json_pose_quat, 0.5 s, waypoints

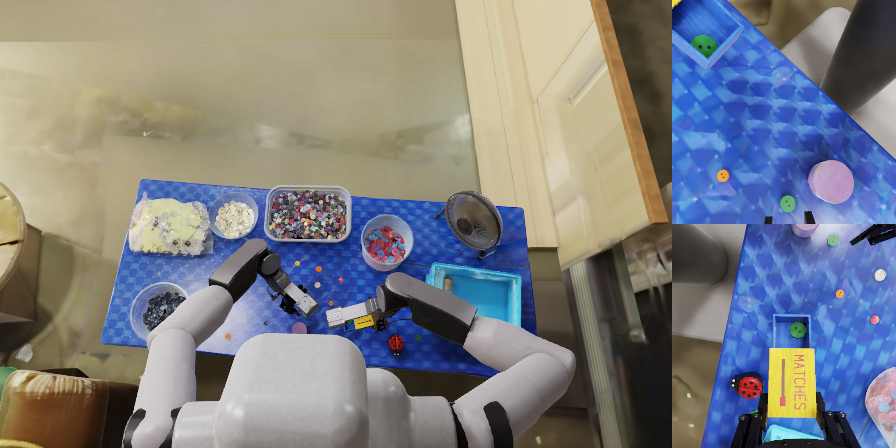R 245 -137 178, -2 9 -100, 98 18 -1, 42. L 297 65 47, -32 -33 -89, -71 70 0, 30. Camera 58 -22 1419, 34 -2 -94, -2 -100 1
{"right": {"position": [0.245, -0.137, 0.178], "rotation": [0.038, -0.641, -0.766, -0.026], "gripper": 0.042}, "left": {"position": [0.297, 0.065, 0.047], "rotation": [0.217, 0.375, -0.897, 0.091], "gripper": 0.030}}

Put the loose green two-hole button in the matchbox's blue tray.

{"right": {"gripper": 0.000}, "left": {"position": [0.285, 0.055, 0.013], "rotation": [0.218, 0.373, -0.897, 0.090], "gripper": 0.029}}
